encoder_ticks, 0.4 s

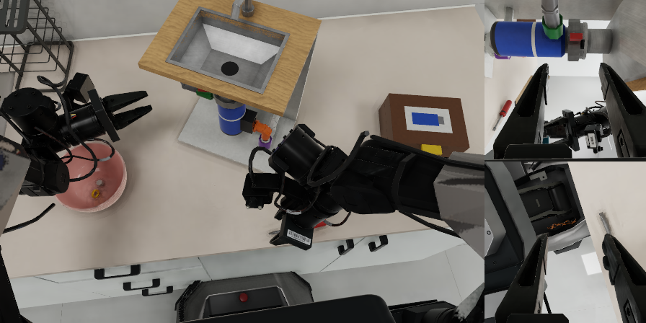R joints 44 110 -65 30 19 -20, 205 -65 137, -4 41 -91, 92 -35 -20, 42. L joints -5 134 -58 -72 -67 -85, 452 150 193, 31 -95 -3, 2 -2 100, 37. Camera 54 20 763, 41 -6 -91, -14 -99 0
2550,3304,1311,2395,2269,1817,42,1991,3574,1394,1232,1291,1083,37

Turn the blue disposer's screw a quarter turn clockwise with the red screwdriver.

2327,3449,1493,2170,2576,1414,42,1991,3574,1394,1232,1291,1083,37
